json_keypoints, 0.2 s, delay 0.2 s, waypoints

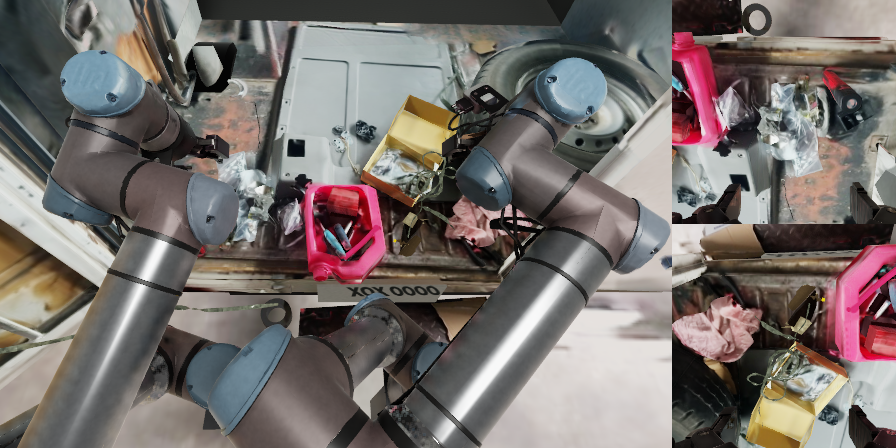R 379 -281 384, 46 -2 -89, 4 100 0, 88. L 370 268 385, 45 0 -89, 1 100 0, 87. Camera -118 11 930, 53 -2 -85, -1 -100 2
{"right": {"points": [323.2, -278.6, 490.2, 376.7, -334.7, 384.0, 380.9, -227.1, 383.9]}, "left": {"points": [316.2, 268.4, 492.3, 370.7, 321.9, 385.3, 369.7, 214.7, 384.9]}}

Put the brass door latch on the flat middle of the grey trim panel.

{"right": {"points": [394.8, -280.9, 372.5, 417.2, -347.4, 261.2, 447.3, -244.2, 257.6]}}
